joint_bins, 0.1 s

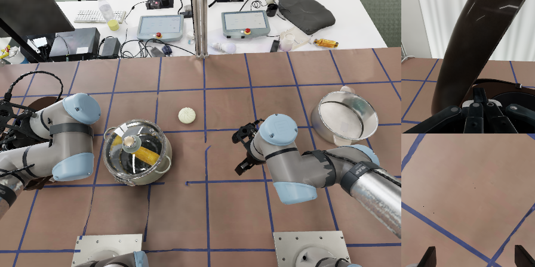R joints 101 -94 130 -128 -90 -25, 358 -167 109, 0 0 -100, 58 -81 -1, 88. L joints -79 -84 -126 -51 160 -80, 377 566 330, -14 93 -34, 99 14 -2, 0. Camera 182 -2 803, 40 3 -91, -2 -100 -4

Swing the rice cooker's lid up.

128 128 128 128 128 128 255 128 128 128 128 128 128 0
